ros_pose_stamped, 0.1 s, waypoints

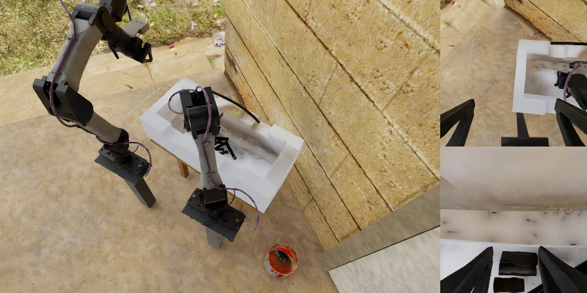R 331 -3 412, 57 -7 -82, -9 -100 2, 50. L 272 255 767, 49 0 -87, 0 -100 0, 90. Camera -252 -374 1401, 45 26 -85, 50 -87 0
right_pose: {position: {x: 0.3307, y: -0.0030, z: 0.4119}, orientation: {x: 0.952, y: -0.041, z: 0.303, w: 0.023}}
right_gripper: {position: 0.0502}
left_pose: {position: {x: 0.2716, y: 0.2550, z: 0.7670}, orientation: {x: -0.968, y: 0.001, z: -0.252, w: 0.001}}
left_gripper: {position: 0.0896}

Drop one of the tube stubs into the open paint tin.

right_pose: {position: {x: 0.3261, y: -0.0043, z: 0.4070}, orientation: {x: 0.957, y: -0.039, z: 0.286, w: 0.020}}
right_gripper: {position: 0.0437}
